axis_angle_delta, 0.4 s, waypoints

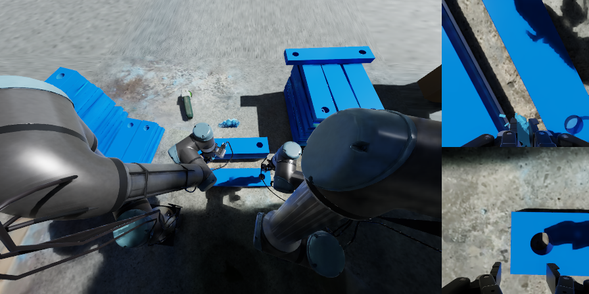R 328 -233 117, 0 0 -100, -10 99 0, 56. L 362 114 162, 0 0 -100, -93 36 0, 17. Camera 84 -10 968, 40 9 -91, 10 -99 -5

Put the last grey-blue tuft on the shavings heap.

right position: 0.0 0.0 0.0; gripper: 5.6
left position: 1.7 -0.2 2.1; rotation: -0.87 -0.44 -0.23 0.2; gripper: 1.1
